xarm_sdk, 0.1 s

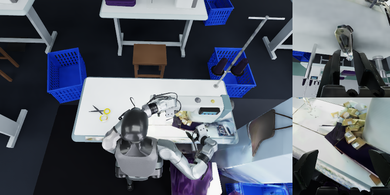R 168 -338 112, 68 44 -59, 49 -87 -7, 82. L 305 -144 236, 50 8 -86, -22 97 -4, 19. Camera -170 -38 1148, 47 1 -88, 7 -100 2
right.set_servo_cartesian([168.4, -337.5, 111.8, -172.9, -53.8, 24.0])
right.set_gripper_position(850)
left.set_servo_cartesian([304.6, -143.9, 235.5, -177.6, 30.4, -166.0])
left.set_gripper_position(196)

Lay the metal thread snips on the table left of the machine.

right.set_servo_cartesian([168.4, -337.5, 111.9, -172.9, -53.8, 24.0])
left.set_servo_cartesian([301.7, -141.2, 244.3, -178.2, 30.6, -166.4])
left.set_gripper_position(0)
